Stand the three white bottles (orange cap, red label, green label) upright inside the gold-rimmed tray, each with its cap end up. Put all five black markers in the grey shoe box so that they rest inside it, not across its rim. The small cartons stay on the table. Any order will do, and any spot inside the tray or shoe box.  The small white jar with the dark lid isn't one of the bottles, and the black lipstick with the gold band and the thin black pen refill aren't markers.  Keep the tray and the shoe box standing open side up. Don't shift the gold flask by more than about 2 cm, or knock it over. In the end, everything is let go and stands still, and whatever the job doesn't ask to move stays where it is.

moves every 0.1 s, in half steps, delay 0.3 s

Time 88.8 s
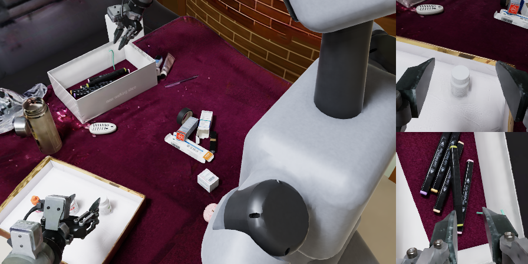C548 R436690515453588502441467574027e551593478 L438689372517540590598498482058e486639242

hold
hold
hold
hold
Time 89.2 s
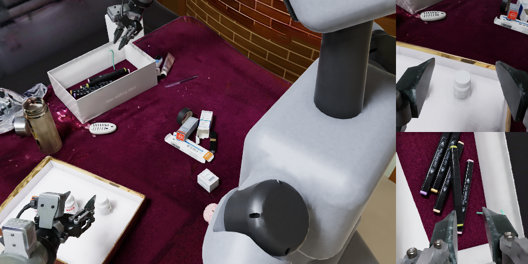C548 R436690515453588502441467574027e551593478 L438684371517540590598498482058e488641241

hold
hold
hold
hold
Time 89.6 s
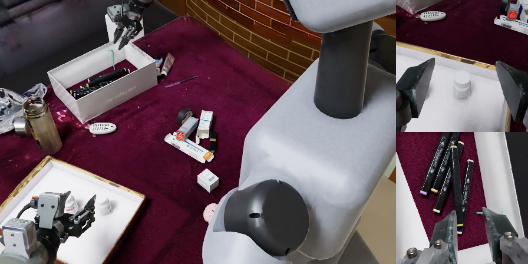C548 R436690515453588502441467574027e551593478 L438684371517540590598498482058e489641241

hold
hold
hold
hold
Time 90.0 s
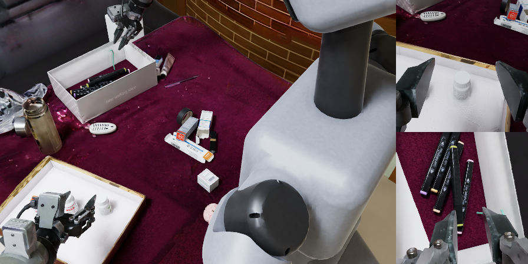C548 R436690515453588502441467574027e551593478 L438684371517540590598498482058e489641241

hold
hold
hold
hold
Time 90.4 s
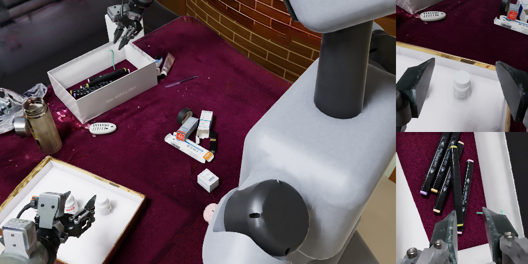C548 R436690515453588502441467574027e551593478 L438684371517540590598498482058e489641241

done
